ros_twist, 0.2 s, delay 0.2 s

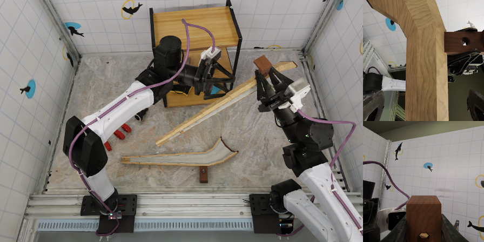R 237 -183 457, 73 48 49, 49 -86 13, 30. L 242 -103 394, -34 -94 -3, -18 3 98, 84. Camera -179 5 951, 49 3 -87, 0 -100 -4

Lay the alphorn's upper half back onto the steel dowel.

right_twist: {linear: {x: 0.002, y: 0.001, z: -0.003}, angular: {x: 0.00, y: 0.01, z: 0.00}}
right_gripper: {position: 0.016}
left_twist: {linear: {x: -0.015, y: -0.035, z: -0.003}, angular: {x: 0.00, y: 0.01, z: -0.09}}
left_gripper: {position: 0.085}
